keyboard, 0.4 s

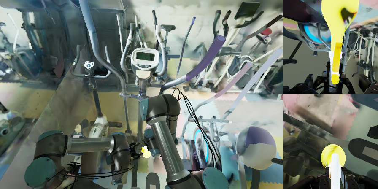R 74 1272 426, 0 100 0, 32 0 -95, 25. L 21 1262 407, 94 2 34, -34 9 94, 88. Camera 1912, 1 77 64, 100 -2 0

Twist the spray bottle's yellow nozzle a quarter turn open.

R> r33 x25
